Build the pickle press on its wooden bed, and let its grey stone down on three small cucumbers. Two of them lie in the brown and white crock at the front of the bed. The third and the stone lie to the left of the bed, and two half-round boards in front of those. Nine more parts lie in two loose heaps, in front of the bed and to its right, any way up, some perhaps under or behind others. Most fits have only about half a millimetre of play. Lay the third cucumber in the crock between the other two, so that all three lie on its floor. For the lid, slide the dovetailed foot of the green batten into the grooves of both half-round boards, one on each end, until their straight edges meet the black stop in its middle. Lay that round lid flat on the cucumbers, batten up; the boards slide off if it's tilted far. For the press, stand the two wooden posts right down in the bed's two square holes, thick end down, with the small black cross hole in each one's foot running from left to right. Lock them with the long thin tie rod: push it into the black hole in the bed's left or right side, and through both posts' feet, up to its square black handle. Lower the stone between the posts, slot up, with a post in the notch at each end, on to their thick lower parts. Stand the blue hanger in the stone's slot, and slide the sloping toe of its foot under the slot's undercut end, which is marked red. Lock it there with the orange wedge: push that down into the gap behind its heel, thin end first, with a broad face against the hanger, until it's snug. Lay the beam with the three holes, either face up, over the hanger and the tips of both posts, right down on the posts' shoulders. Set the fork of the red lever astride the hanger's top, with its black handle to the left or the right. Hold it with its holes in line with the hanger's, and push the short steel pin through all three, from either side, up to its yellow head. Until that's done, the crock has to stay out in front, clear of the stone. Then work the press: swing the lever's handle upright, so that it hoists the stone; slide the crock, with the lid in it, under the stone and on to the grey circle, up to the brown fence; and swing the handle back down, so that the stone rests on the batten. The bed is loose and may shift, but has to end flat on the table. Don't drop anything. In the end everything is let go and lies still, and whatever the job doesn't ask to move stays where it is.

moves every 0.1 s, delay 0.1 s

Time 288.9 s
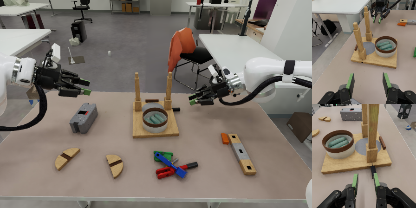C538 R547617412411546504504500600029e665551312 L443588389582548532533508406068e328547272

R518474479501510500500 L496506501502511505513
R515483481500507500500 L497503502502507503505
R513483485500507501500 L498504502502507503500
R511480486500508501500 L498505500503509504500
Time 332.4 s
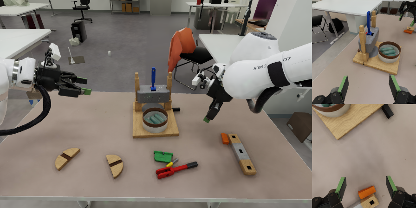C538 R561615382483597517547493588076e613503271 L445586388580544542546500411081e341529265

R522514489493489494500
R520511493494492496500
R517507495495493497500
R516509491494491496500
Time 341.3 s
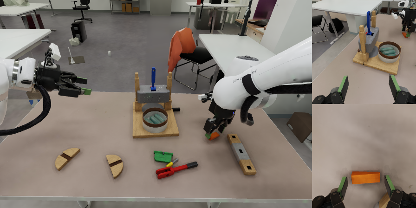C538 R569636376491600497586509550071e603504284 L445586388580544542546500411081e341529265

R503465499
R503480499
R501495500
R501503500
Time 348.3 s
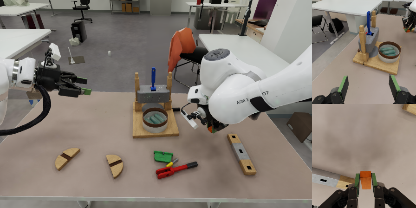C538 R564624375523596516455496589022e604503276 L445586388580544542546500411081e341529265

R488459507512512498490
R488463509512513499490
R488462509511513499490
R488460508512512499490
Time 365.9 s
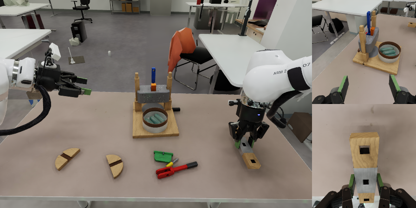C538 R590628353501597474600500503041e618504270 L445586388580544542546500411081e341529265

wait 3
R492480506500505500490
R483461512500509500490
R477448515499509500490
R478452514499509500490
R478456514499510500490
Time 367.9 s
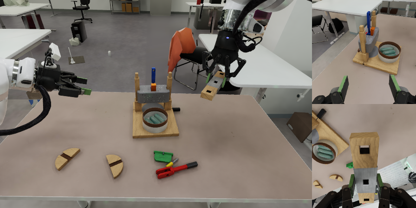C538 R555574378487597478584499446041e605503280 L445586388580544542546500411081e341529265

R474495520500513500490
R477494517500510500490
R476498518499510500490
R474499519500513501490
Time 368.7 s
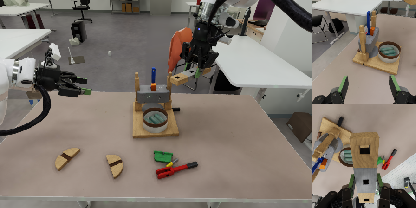C538 R534572393480597484559499419041e594507292 L445586388580544542546500411081e341529265

R475502518500510500490
R474500520500513500490
R476500517501510500490
R475502517500510500490
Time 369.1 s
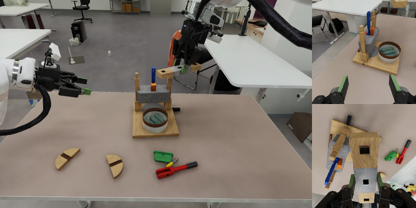C538 R524572400478597487546499411041e589510299 L445586388580544542546500411081e341529265

R474501519500513501490
R477501518500510500490
R476503518501509500490
R477500517500511500490
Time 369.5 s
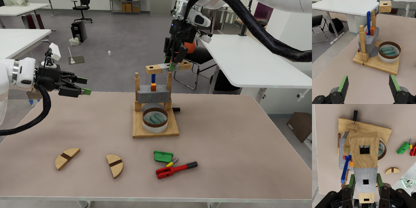C538 R516573407476597491531499405041e583514305 L445586388580544542546500411081e341529265

R477500517500510500490
R486502510500505500490
R489501508500504500490
R489500507500505500490
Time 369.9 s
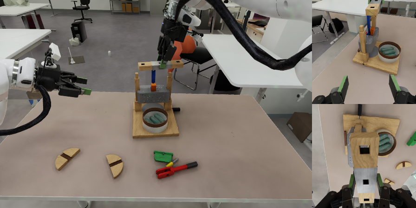C538 R509573411475597493521499402041e579518309 L445586388580544542546500411081e341529265

R487501509501505500490
R489503508500504500490
R492501507500503500490
R493501506500503500490
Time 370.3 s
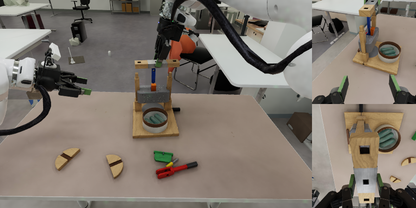C538 R505573414475597495515499401041e577520311 L445586388580544542546500411081e341529265

R493501505
R492501505500503501490
R492501505500503500490
R495502504
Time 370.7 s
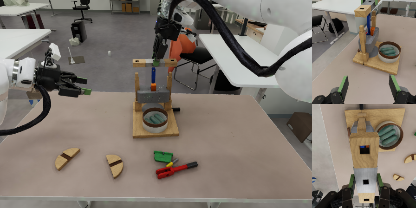C538 R503573415474597496511499401041e576521312 L445586388580544542546500411081e341529265

R498501502
hold
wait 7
R499500500501500501490
hold
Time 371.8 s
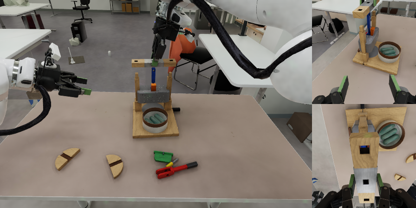C538 R502573416475597497510499401041e575522313 L445586388580544542546500411081e341529265

R500503499
R501505499
R500506500
R500506500
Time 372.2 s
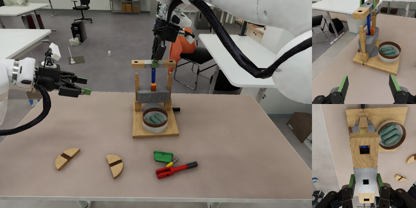C538 R502575416475597497510499401041e575522313 L445586388580544542546500411081e341529265

R500505499
R500505499
R499506499
R499506500
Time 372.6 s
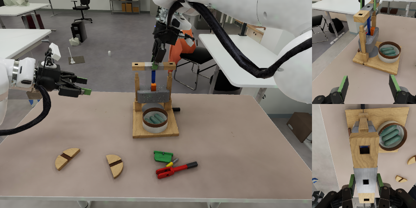C538 R502577416474597497510499401041e575522312 L445586388580544542546500411081e341529265

R499505500
R500505500
R500505500
R500507500
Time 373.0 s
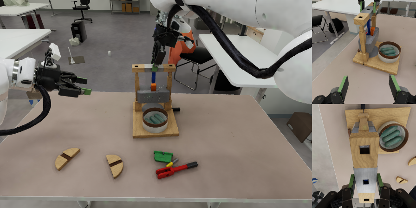C538 R503580416475597497510500401041e575521312 L445586388580544542546500411081e341529265

R500506500
R499506500
R499506499
R499506499
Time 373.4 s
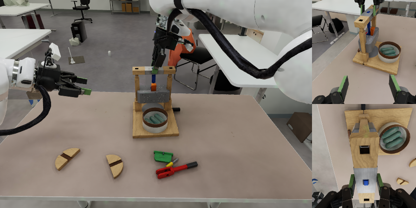C538 R503582417475597497510499401041e575521312 L445586388580544542546500411081e341529265

R500506500
R500506500
R500506500
R500507500
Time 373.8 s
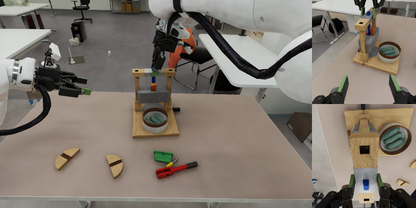C538 R503585417474597497510499401041e575521312 L445586388580544542546500411081e341529265

R500507500
R500506500
R500506500
R500507500
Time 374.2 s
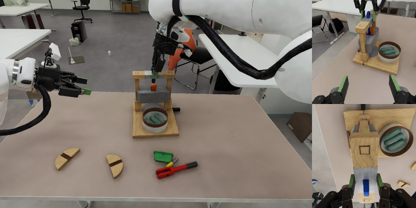C538 R503587417474597497510499401041e575521312 L445586388580544542546500411081e341529265

R500507500
R500505499
R500505499
R500500500
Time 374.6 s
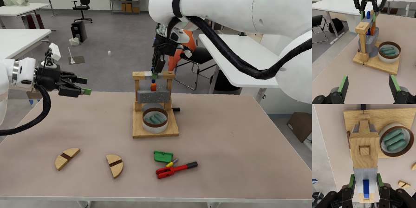C538 R503588417474597497510500401041e575521312 L445586388580544542546500411081e341529265

hold
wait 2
R500500500500500500514
R500500500500500500514
R500500500500500500514
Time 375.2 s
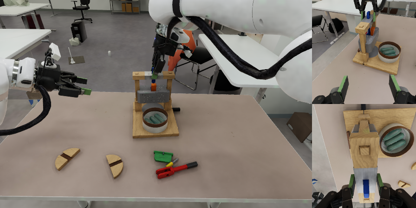C538 R503588417474597497510500401044e575521312 L445586388580544542546500411081e341529265

R500501500500500500507
hold
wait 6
R502489500
R504479500
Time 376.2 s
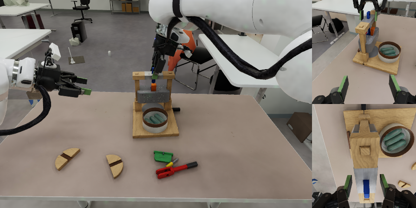C538 R503587417474597498510500401055e576521312 L445586388580544542546500411081e341529265

R506468499
R506466499
R503481500
R501496500
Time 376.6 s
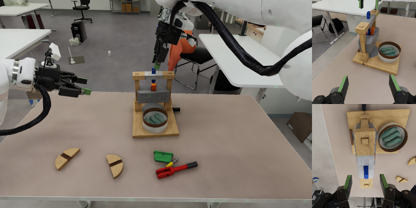C538 R505575417474596498510500401055e577521312 L445586388580544542546500411081e341529265

R499505500
R499501500
R500498499
hold
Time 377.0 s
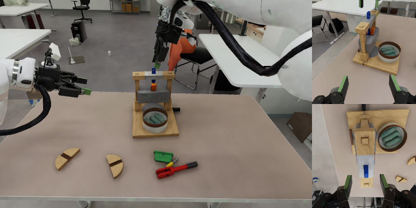C538 R505575417474596497510500401055e577521312 L445586388580544542546500411081e341529265

hold
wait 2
R507501497505494499500 L508504495504504506500
R514502494510488498500 L516509491508509511500
R518503491513486498500 L520513489508510514500
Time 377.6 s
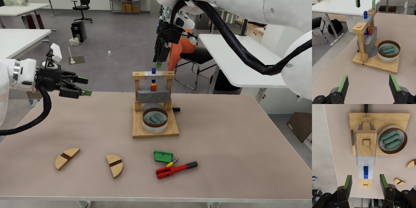C538 R507576416476597502519507402055e579518308 L448588386579547539540509409081e343527266

R517504491513486498500 L518512491508509514500
R516505493512487498500 L517511490509509514500
R516505493512486498500 L517511489509510514500
R517503493512486499500 L517511490509510514500
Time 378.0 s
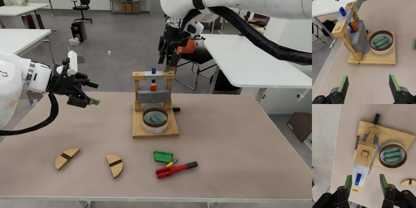C538 R514577413478596514541523411055e587510298 L456592382574557535521529407081e349521268

R517504492512487499500 L517511491509509514500
R516504492512486498500 L517512490509509514500
R516504492513486498500 L517512489509509514500
R516503493513487499500 L516512490509509514500
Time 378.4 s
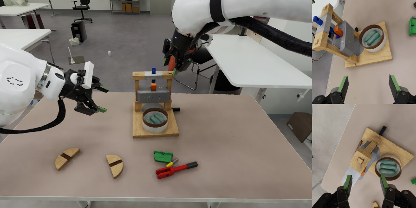C538 R521578410476593527559536427055e594506288 L464597377567567533500544410081e358515270

R517503492512487498500 L516512491509509514500
R517503493512486498500 L517512491509509514500
R517503493512486498500 L517511490509510514500
R518504493512486499500 L516511490509509514500
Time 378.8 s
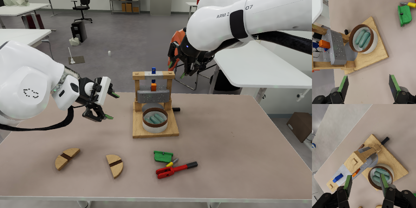C538 R528579407473588538574544449055e602503280 L471601373558575533476554419081e368510270

R517503493512486499500 L516511491509509514500
R516503493512486499500 L516512491509509514500
R516503492512486498500 L517512491509509513500
R516503492512487499500 L517511491509509513500
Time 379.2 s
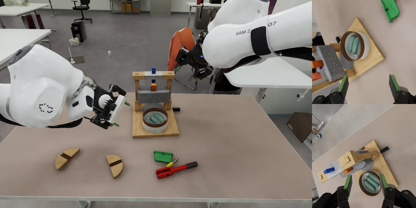C538 R534580404467582547584548475055e609503273 L479605368548580536454558433081e380506269

R516502493512487499500 L517511491509509514500
R516503492512486499500 L517511492509509514500
R516503492512486499500 L517511492510509514500
R516503492512486499500 L517511491510509513500
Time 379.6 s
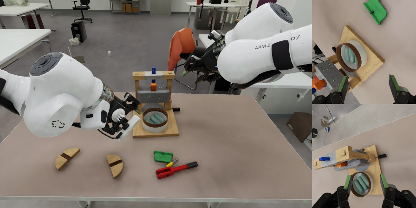C538 R540581401460575553588548498055e617504269 L485609365539583540435555448081e391504267

R516503493512486499500 L518511491509509513500
R515502493512486499500 L518511492509509513500
R516502492512485499500 L518512492509509514500
R516502492512485499500 L518512491510509514500
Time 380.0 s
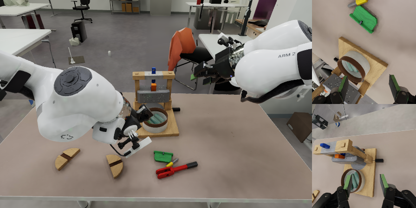C538 R548582397450566556586542529055e632508268 L494614360528583548417546469081e403504265

R516503492511486499500 L518511491509509513500
R516503493512486499500 L519511492509509513500
R516503493512486499500 L519512492509509513500
R516503493512486499500 L519512492510509513500
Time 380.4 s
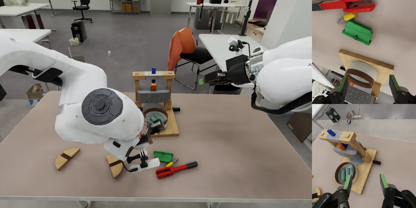C538 R554583394440558555579532553055e649516268 L501618355519581556406531488081e410505266

R516502493512486498500 L519511491509510513500
R516502493511486498500 L519511491509510513500
R515503493511486499500 L518511491508509512500
R509502496507491500500 L511508495505505507500
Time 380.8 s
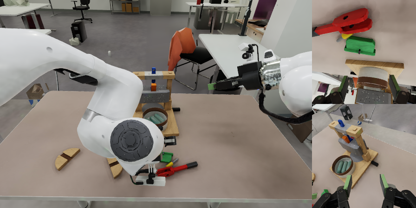C538 R561584391431551551566518573055e663528266 L509622351513575565401512506081e415505271

R507502496505493500500 L510506496504504505500
R507501497506493498500 L510506496505506507500
R510501497506493499500 L512508493505505507500
R509502497505494500500 L509506495504503505500
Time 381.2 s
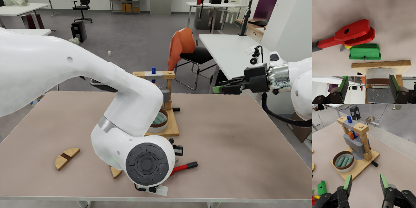C538 R564584389426547548558510580055e671536264 L513624349511571569401502514081e417506277

R507502497504495500500 L503503499
R506501498504495499500 L501502499
R507501498505494499500
R508501498505494499500
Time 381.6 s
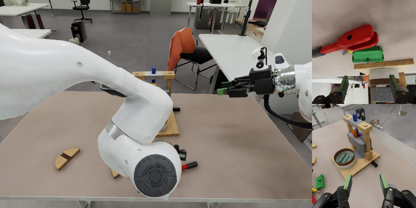C538 R566585388423545545553504585055e675542263 L514625349510570570401500515081e418507279

R508502497504494500500
R505501498502497500500
R503500500
hold
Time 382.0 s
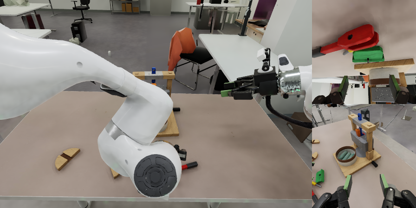C538 R568585387421544542547500588055e678548261 L514625349511570570401500515081e418507280

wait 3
L500510504
L500519508
L501525511
L503521512
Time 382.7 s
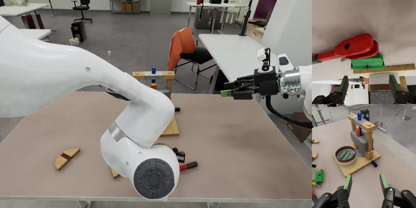C538 R568585387421544543548500588055e677548261 L513630350511571570401500515081e420508285

L503514508
L502511505
L501505503
L501501502
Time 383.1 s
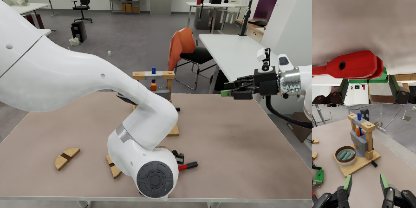C538 R568585387421544543548500588055e677548261 L514637353511571570401500515081e422511294

L500499501500500500460
L500499500500500500460
L499499500500500500460
L499499500500500500460
